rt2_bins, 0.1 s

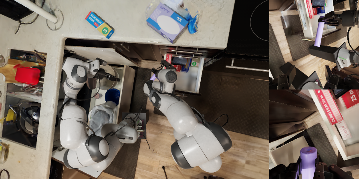R 416 3 655, 15 30 -94, -60 -73 -33, 27. L 372 269 846, -23 -60 -77, -33 -70 64, 64. Camera 302 -92 1775, -1 24 -97, -2 -97 -24

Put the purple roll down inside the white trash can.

0 129 139 131 131 126 137 255 126 128 124 126 128 135 68
